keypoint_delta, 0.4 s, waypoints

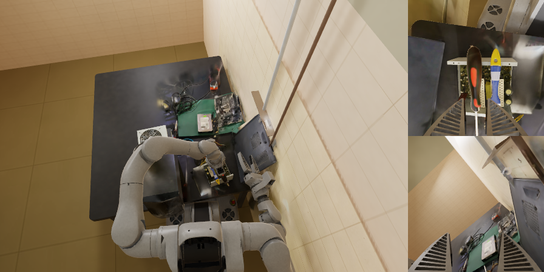R 199 1215 583, -25 11 96, 75 65 12, 78. L 60 1382 604, 13 97 18, -92 19 -33, 33. Camera 1537, -2 86 51, 100 2 0

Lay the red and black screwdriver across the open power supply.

done
